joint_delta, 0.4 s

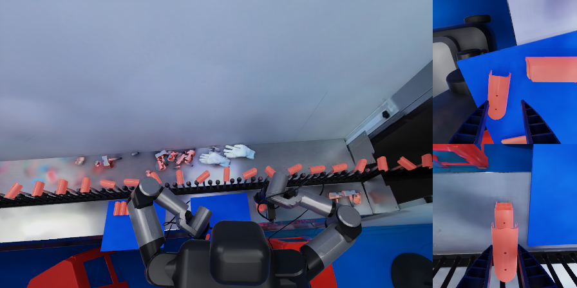R joints -61 -72 56 -125 101 -84 -29, 305 -207 128, 0 2 -100, -10 99 2, 30. L joints -92 49 -107 -143 -114 -64 69, 149 114 64, -5 2 -100, 99 -11 -5, 41. Camera 58 26 1291, 45 2 -89, 2 -100 -1

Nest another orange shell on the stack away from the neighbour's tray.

R500500500500500500500489 L496471494502502505554501
